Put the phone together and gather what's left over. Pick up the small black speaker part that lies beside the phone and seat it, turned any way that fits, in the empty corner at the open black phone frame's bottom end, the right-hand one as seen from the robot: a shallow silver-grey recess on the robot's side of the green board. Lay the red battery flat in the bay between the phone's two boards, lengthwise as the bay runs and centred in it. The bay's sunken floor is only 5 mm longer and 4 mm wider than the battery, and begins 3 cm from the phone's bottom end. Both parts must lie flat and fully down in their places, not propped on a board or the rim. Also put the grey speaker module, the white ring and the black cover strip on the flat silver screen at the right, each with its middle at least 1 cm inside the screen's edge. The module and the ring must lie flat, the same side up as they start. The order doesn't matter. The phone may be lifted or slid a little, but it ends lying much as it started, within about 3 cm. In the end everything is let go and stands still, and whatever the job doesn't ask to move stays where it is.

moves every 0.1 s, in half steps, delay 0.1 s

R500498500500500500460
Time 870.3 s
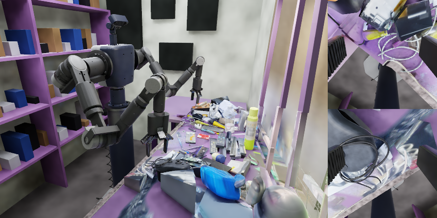C520 R493628447495600502410496457074e445603446 L561631644493600503537505407074e514605637

R499498498500500500460
R501500497500500500460
R501502497500500500475
R499502496500500500494e494498489
R499502496e494498489
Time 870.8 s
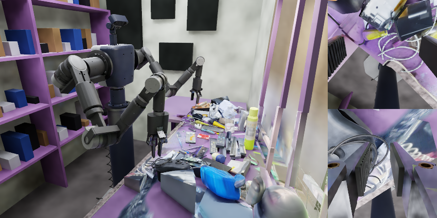C520 R493627447495600503410496457020e445603446 L561631644492600503537505407074e514605637

R498504494
hold
hold
R510502509e504496501
R533508533504498499500e517494513
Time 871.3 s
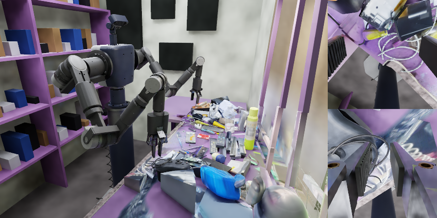C520 R494628447495600502410496457020e445602446 L561631644492600503537505407074e514605637

R562514567508494499500e533488528
R586518603508492499500e547482543
R598522637508490499500e557474554
R601524664511492500500e562466561
R594524681507494502500e565458568
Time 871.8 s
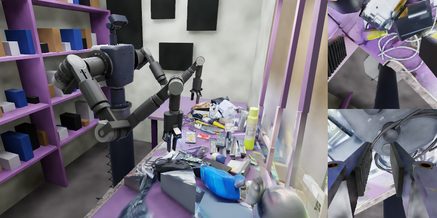C520 R513633471496600509411500453020e455598455 L561631644492600503537505407074e514605637

R584526693503494501500e567450574
R568530690501496502500e561444576
R552534675496502501500e557440575
R540534649489506500500e550438574
R535534621487508498500e542438570
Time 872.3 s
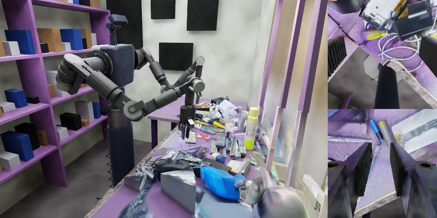C520 R533642518495599510411500455020e470585473 L561631644492600503537505407074e514605637

R531532593488510496500e533444563
R524524562487510494500e523456547
R520518538490508495500e517464536
R511510519494504496500e509480520
R505504507e503492508
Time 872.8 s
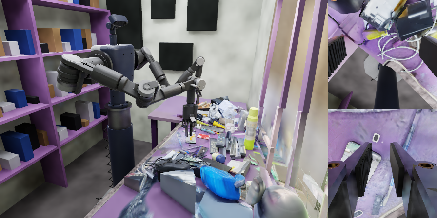C520 R540648536500600501407500463020e477573486 L561631644492600503537505407074e514605637

hold
hold
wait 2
R502516499500512500500e498506505
R508550499500538500500e494518513
R510576499501556502500e492526520
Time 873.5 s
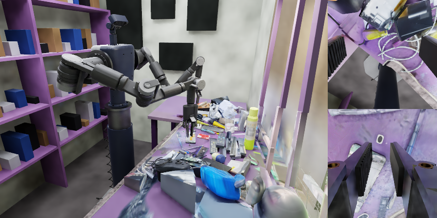C520 R541651536501600500404501471020e477573487 L561631644492600503537505407074e514605637

R501566497501544502500e491524516
R496532499501518502500e496514506
R498508501
hold
hold
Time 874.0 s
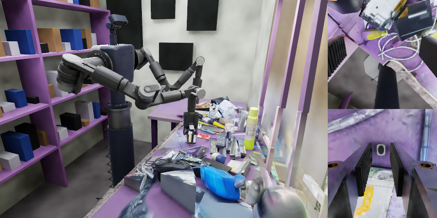C520 R542661536500600500400500496020e476577490 L561631644492600503537505407074e514605637

hold
R501506502e499504503
R499520503e498508505
R497524503e496510506
R498514501e497506503
hold
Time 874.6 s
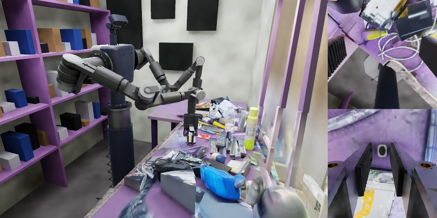C520 R542664536500600500400500496020e475578490 L561631644492600503537505407074e514605637

hold
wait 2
R500500500500498500490
R500500500500498500490
R500500500500500500493
hold
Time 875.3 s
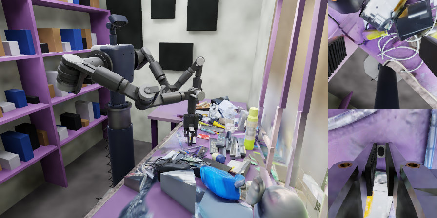C520 R542665536500600500400500495010e475578490 L561631644492600503537505407074e514605637

hold
hold
R500488500
R500476500
R500474500
R502486499
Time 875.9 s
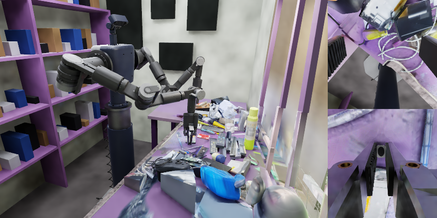C520 R541662537499600500400499494010e475578490 L561631644492600503537505407074e514605637

R502496499
hold
hold
R500500500500498500500e500500500
R501500502500492500500e500500500
R499500504500484500500e501500502
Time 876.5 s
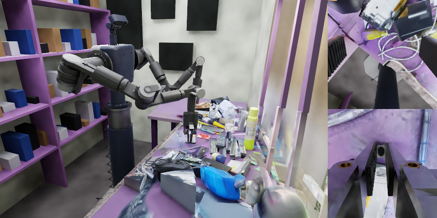C520 R541661537500600500400500493010e475577490 L561631644492600503537505407074e514605637

R500498506500476500500e499500504
R498498507500468500500e499502504
R497500510500462500500e499502504
R497500510500458500500e499502504
R498500511500456500500e500502506
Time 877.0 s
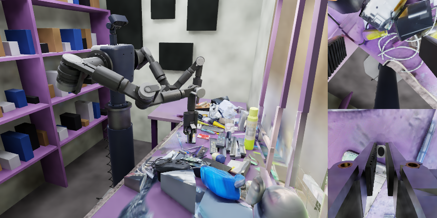C520 R542661538500600500406500465010e476577491 L561631644492600503537505407074e514605637

R498500511500452500500e500502506
R496500514500448500500e498502507
R496500514500448500500e498502507
R496500514500450500500e498502507
R496500512500450500500e500502506
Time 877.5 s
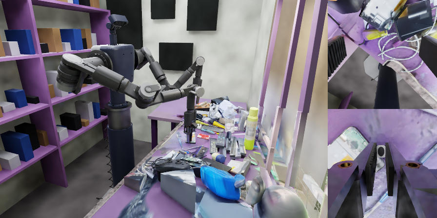C520 R541660541500600499433500426010e476577493 L561631644492600503537505407074e514605637

R496500512500450500500e500502506
R496500512500454500500e500500506
R496500512500458500500e500500506
R497500510500462500500e499502509
R498500507500468500500e498502507
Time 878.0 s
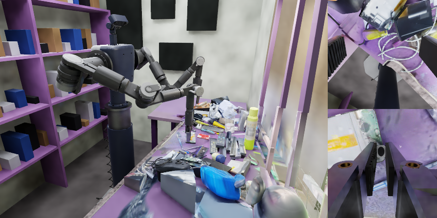C520 R540660543501600499471500404010e476577495 L561631644492600503537505407074e514605637

R498500507501474502500e500500506
R498500505501480502500e499498504
R498500505500488500500e500500500
Re500502500
hold
